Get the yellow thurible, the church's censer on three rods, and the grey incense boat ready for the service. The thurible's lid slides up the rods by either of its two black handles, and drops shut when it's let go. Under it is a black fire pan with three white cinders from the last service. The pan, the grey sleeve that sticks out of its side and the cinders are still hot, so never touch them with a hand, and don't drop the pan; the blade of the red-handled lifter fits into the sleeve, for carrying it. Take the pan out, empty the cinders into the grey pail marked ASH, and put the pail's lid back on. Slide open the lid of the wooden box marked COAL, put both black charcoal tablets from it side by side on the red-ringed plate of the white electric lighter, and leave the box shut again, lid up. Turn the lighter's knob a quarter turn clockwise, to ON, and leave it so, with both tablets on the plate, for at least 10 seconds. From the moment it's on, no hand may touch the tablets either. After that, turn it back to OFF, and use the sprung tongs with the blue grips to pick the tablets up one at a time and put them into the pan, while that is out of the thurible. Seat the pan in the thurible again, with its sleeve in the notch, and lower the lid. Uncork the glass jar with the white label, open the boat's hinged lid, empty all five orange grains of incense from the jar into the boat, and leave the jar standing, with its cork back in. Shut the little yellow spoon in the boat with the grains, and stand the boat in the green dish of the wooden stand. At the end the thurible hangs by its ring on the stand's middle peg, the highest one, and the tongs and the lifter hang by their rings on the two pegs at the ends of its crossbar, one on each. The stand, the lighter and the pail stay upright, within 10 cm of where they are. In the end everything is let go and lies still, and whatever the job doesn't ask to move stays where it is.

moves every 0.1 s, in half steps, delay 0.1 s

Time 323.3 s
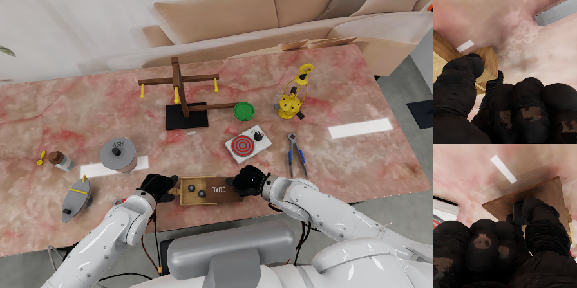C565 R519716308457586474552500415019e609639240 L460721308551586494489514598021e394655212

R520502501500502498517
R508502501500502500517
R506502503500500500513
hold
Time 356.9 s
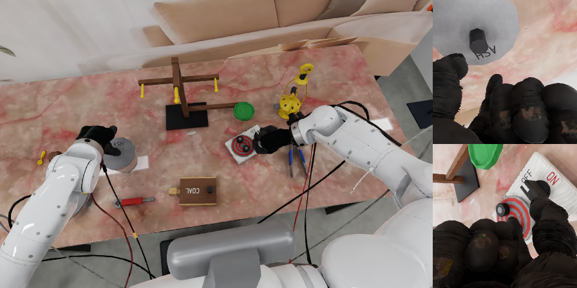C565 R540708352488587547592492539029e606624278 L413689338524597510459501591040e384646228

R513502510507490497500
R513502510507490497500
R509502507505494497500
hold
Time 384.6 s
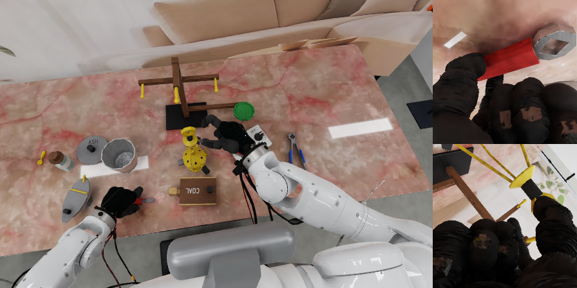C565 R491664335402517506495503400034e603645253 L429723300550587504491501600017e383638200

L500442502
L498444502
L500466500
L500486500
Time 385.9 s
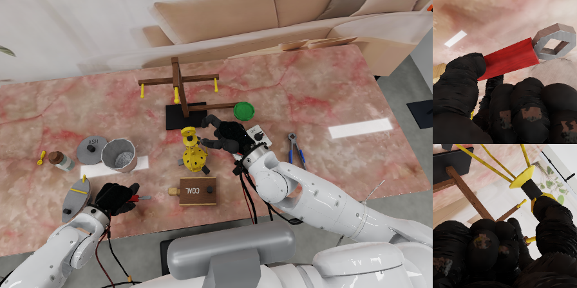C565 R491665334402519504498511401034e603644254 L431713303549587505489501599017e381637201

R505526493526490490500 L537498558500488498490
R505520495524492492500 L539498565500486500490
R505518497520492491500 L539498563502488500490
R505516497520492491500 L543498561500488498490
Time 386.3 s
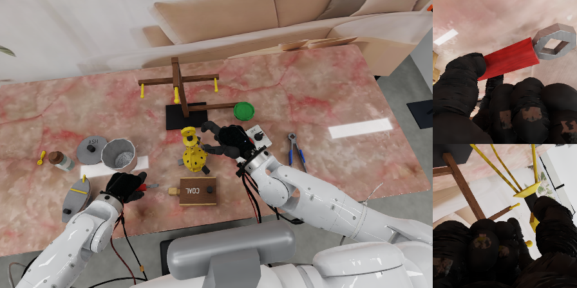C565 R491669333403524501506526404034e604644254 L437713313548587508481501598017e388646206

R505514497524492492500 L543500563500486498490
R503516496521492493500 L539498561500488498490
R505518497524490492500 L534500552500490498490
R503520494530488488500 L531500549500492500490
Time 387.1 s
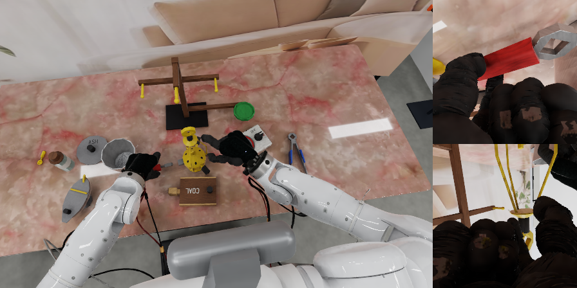C565 R493678329409541498529562428034e602644257 L446714327547587513470502595017e398659217

R503522496532488489500
R503522496532488489500
R503520496532488489500
R503520496532488489500
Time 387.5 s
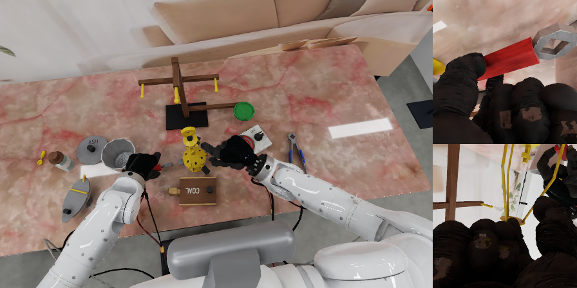C565 R493682327413548500540573445034e601645259 L446714327547587513470502595017e398659217

R505520497532488489500
R505520497532488489500
R503520496534486489500
R503520496534486489500
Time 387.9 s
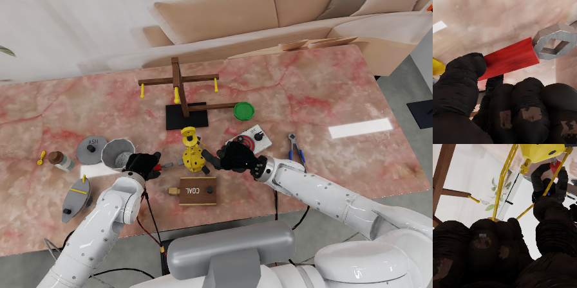C565 R494687325417556504552580469034e600645262 L446714327547587513470502595017e398659217

R503520496532488489500
R503518496532488489500
R501518494534488489500
R501518496534488489500
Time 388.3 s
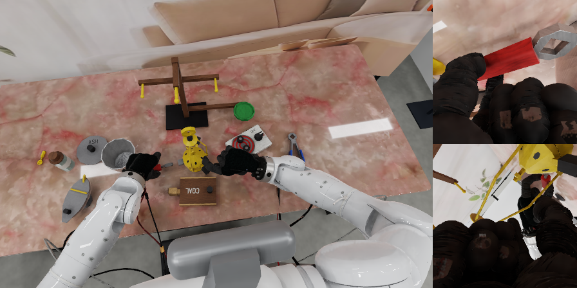C565 R495692323422561511561579494034e598646265 L446714327547587513470502595017e398659217

R501518494532488489500
R503518496532488489500
R503518494532486489500
R501518494534486489500
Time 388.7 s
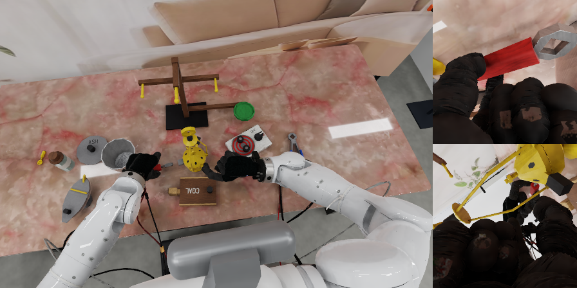C565 R496697321426565519568571519034e597646267 L446714327547587513470502595017e398659217

R501518494534486491496e493504505
R501518494532488491500
R500506502519494495500
R500504500517494495500
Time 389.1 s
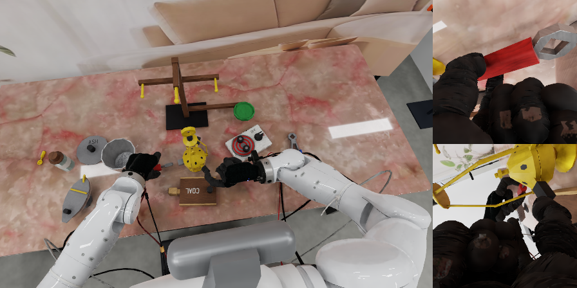C565 R496701319429565526570561538033e596646268 L446714327547587513470502595017e398659217

R500510498521492493500
R501510496519492495500
R500504500510496498500
R498504500513496496500
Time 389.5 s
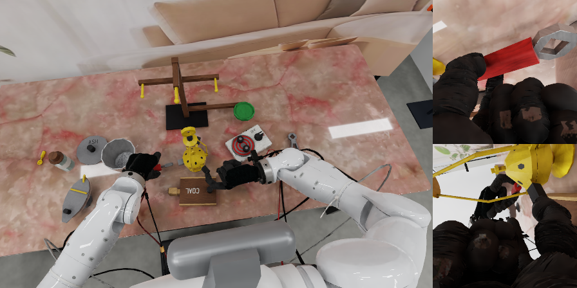C565 R497703319431565531570551550033e596645269 L446714327547587513470502595017e398659217

R498508498517494495500
R499506496519492495500
R500504498515494496500
hold
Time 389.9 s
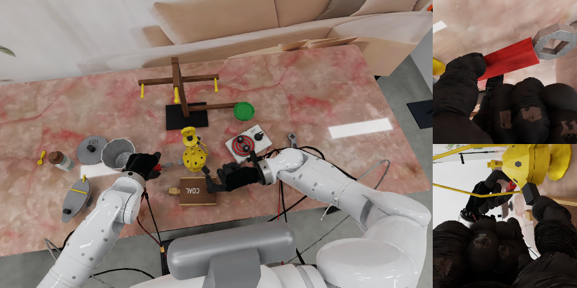C565 R497705318432564535570543557033e596645269 L446714327547587513470502595017e398659217

hold
R498496502
R498496502
hold
hold
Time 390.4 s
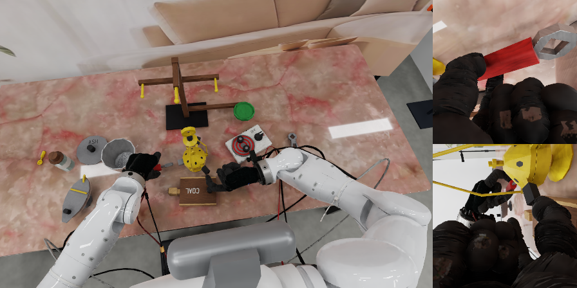C565 R497705318432564535570543558033e595646270 L446714327547587513470502595017e398659217

hold
R489510506
R478520511
R472522512498500500500
R474522512
R478520511
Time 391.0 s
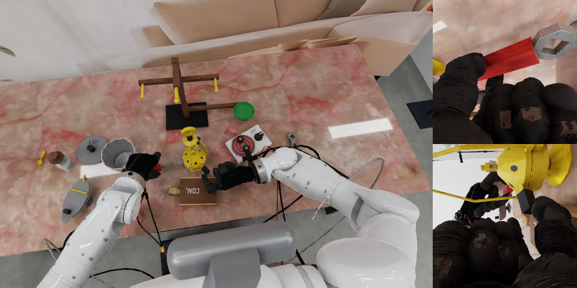C565 R492710321432564535570543558033e591648272 L446714327547587513470502595017e398659217

R480516509
R487508504500500502468
R494502501500500502468
R498502500498500500492
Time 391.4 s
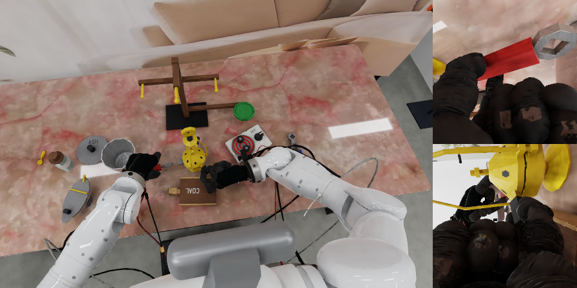C565 R490711321432564535570543558011e588650273 L446714327547587513470502595017e398659217

R498500500500500500492
R498500500500500500492
R500480500
R500462500
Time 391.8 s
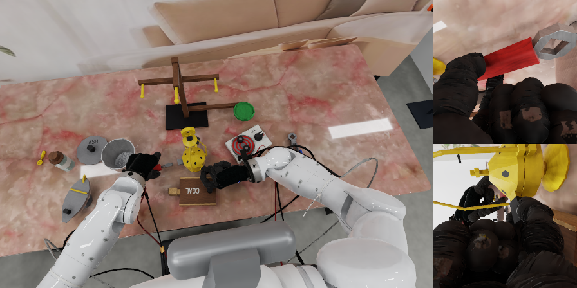C565 R490709321432565535570543557011e590649273 L446714327547587513470502595017e398659217

R500450502
R500446502
R500448502
R500452502
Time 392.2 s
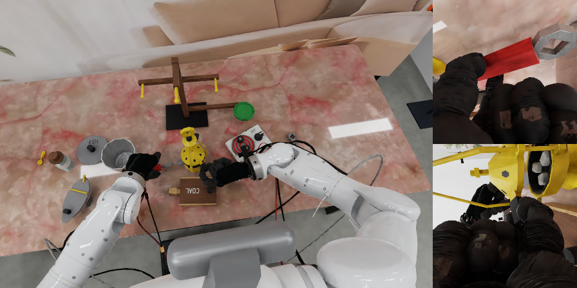C565 R490701321432565535570543557011e593646272 L446714327547587513470502595017e398659217

R500470502
R500488502
R500496502
R500496502
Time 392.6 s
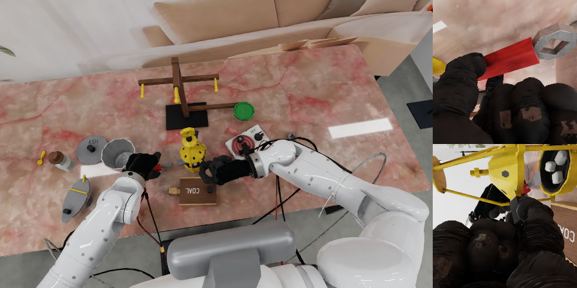C565 R490697321432564535570543558011e595644272 L446714328547587513470502595017e399659217

R500496502
R500496502
R499496504
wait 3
L509498497502498500490
L519496495502496500490
L529496496
L528498500
L525498506
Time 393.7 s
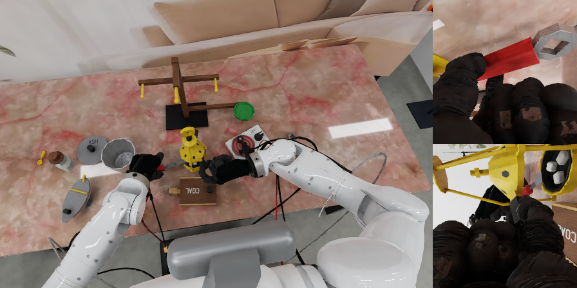C565 R490697321432564535570543558011e595644272 L450713327547587514468502595017e401660217

L525498508
L523500508
L523500506
L512500502504500490490
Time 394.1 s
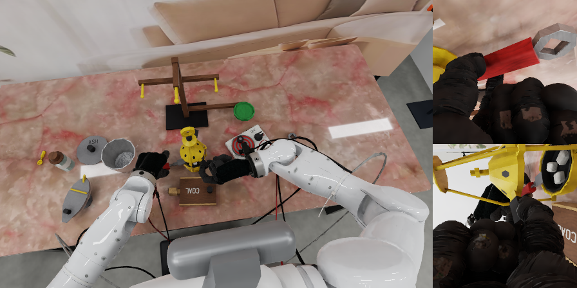C565 R490697321432564535570543558011e595644272 L455713329547587514468501595017e403662218

L502500500505500479490
L492492499502498486490
L492478499
L494464499
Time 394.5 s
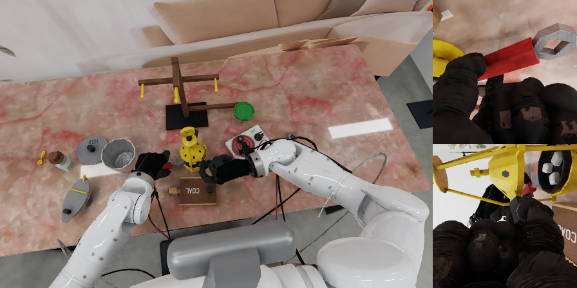C565 R490697321432564535570543557011e595644272 L456712328554582516468503595017e403662217

L490462498
L473476494
L461490490
L453498489
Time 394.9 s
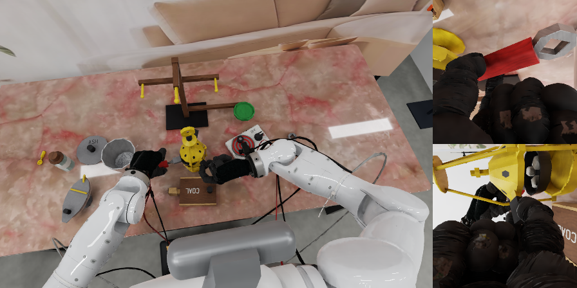C565 R490697321432564535570543557011e595644272 L451707327555582516468503595017e399659215

L453496487
L453494487
L457492489
L465492491
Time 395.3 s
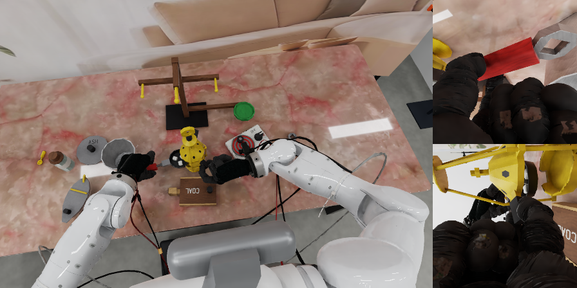C565 R490697321432564535570543557011e595644272 L442706325555582516468503595017e395655211

L481494495
L484496496
L484494496
L483494495
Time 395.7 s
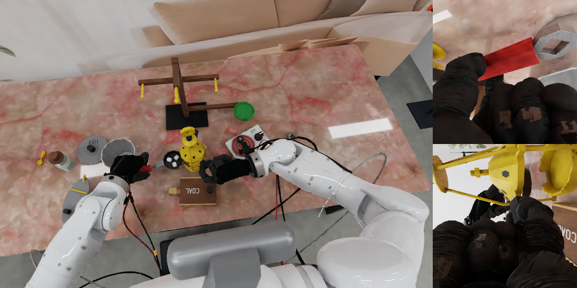C565 R490697321432564535570543557011e595644272 L438706324555582516468503595017e393653209

L484492496
L484492496
L486494498
L486494496
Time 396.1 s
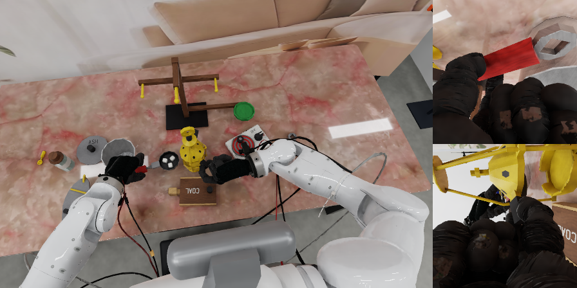C565 R490697321432564535570543557011e595644272 L435705323555582516468503595017e391651208

L492496497
L496496499
hold
hold
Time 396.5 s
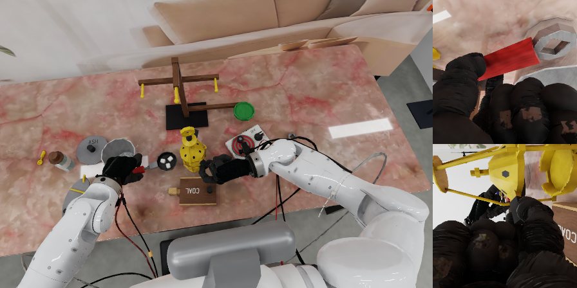C565 R490697321432564535570543557011e595645272 L434704323555582516468502595017e390650207

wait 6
R500524498 L478494482500502500490
R500548498 L457490467500506500490
R501554496 L436490468500506500490
R501544496 L431490475500506500490
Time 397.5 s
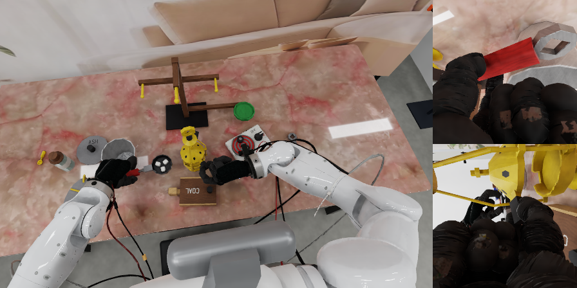C565 R490704322431564535570543558011e592647273 L426702318557581515472502596017e385643203

R501536496 L430492479500504502490
R501532496 L428492495500504502490
R501528496 L427492511500506500490
R501526496 L426490519
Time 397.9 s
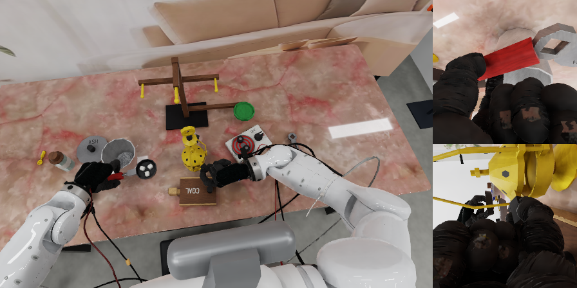C565 R490709322432564535570543557011e589649273 L415700317558581512477502597017e381636202

R501516496498500500524 L431490530500502500490
R501508496498500500524 L433490540500504500490
R501504496500500500515 L435490542
R501502496 L442492548500502500490
